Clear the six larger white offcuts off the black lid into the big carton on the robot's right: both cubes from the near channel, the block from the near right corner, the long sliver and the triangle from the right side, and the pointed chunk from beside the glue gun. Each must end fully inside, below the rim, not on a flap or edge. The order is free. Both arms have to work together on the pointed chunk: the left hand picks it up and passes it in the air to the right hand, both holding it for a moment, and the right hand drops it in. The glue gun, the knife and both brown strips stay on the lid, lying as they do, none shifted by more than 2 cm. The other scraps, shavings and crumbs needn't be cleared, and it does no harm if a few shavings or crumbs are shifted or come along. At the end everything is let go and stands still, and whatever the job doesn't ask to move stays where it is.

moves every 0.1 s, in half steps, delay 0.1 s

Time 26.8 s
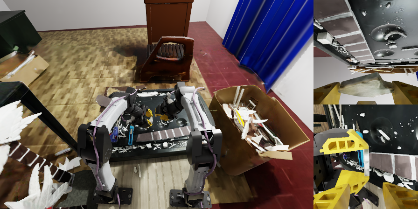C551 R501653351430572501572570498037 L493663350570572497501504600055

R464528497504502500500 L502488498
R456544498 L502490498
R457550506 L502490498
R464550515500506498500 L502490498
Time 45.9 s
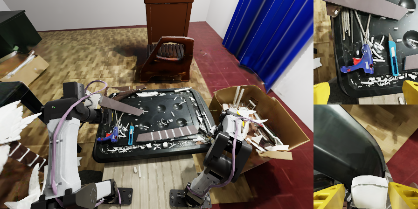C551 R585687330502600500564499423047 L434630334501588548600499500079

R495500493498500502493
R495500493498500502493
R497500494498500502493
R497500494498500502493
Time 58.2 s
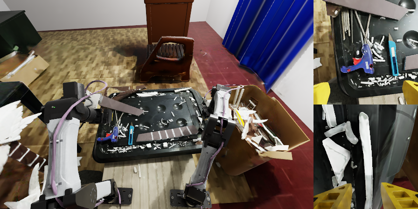C551 R583682367501600500599499514032 L434630334501588548600499500079

R498496496
R498496496
R498496498
R500496498
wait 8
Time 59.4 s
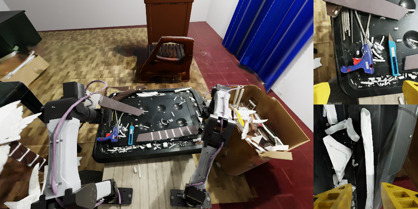C551 R583682366501600499599499514032 L434630334501588548600499500079

hold
hold
hold
hold
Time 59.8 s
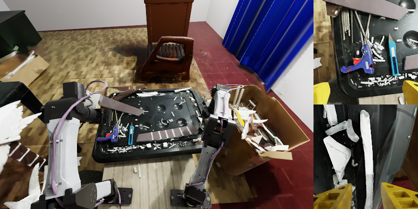C551 R583682366501600499599499514032 L434630334501588548600499500079

hold
R500508502502498500500
R502516502506496501500
R502524502506496501500
R502530504
R501526508
R501526508
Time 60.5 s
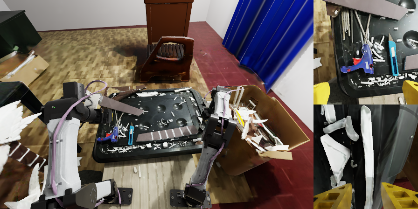C551 R583684366501600500599499516032 L434630334501588548600499500079

R499518506
R499512506
R500512502500502500500
R502516496496502502500
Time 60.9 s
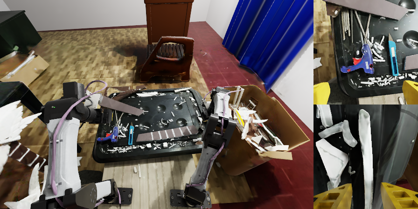C551 R583686366501600501599499516032 L434630334501588548600499500079

R502516496
R500516496
R500516496
R498516496
R498516496
R498516496
R500516498
R498516496
R498516496
R498516496
R500516496
R498516496
R498514498
R498526498
R500536498494502501500
R500536498494502501500
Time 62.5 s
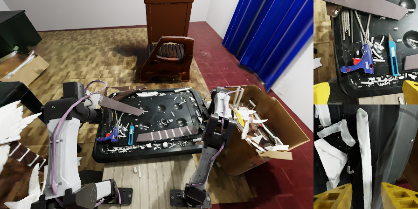C551 R583686366501600501599499516032 L434630334501588548600499500079

R500532500
R500522500
R498514498496500502500
R498512498
R498512498
R500512498
R498512498
R498512498
R498512498
R498512498
R498512498
R498512498
R500510498
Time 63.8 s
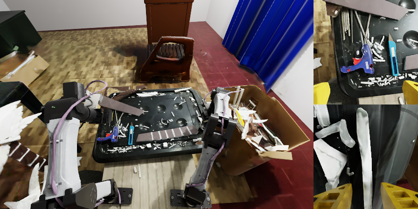C551 R583687366501600501599499516032 L434630334501588548600499500079

R500508498
R500504498
R500504498
R500504498
R500504498
R500504498
R500504498
R500504498
R500504498
R500504498
R500504498
R500504498500500500495
R500504498500500500495
